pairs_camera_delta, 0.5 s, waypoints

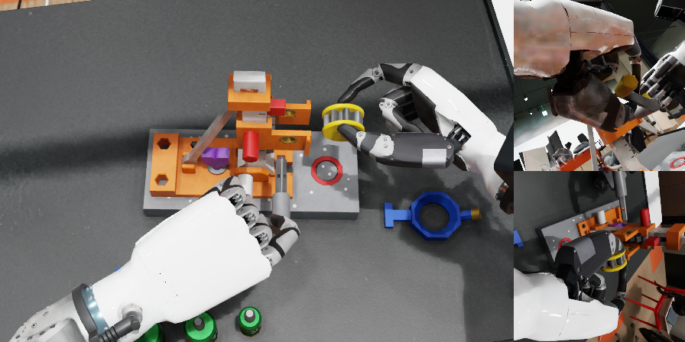R 80 -53 683, -98 4 17, 3 -93 37, 21, tips 11 85 182, 0 122 182, -11 82 116, -28 85 117, -46 87 119. L 10 44 656, 48 -38 79, -77 25 59, 10, tips 6 -88 181, -4 -117 177, -16 -83 118, -33 -83 117, -51 -87 118. Camera 769, 0 -39 -92

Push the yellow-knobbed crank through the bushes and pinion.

R: position x=+0 y=+0 z=-1 rotation rx=+0.1 ry=+0.0 rz=+0.0 grip=-21 thumb thumb_x=+0 thumb_y=+0 thumb_z=+0 index index_x=+0 index_y=+0 index_z=+0 | L: position x=+4 y=-4 z=-5 rotation rx=-0.6 ry=+1.1 rz=-0.1 grip=-10 thumb thumb_x=+0 thumb_y=+0 thumb_z=+0 index index_x=+0 index_y=+0 index_z=+0
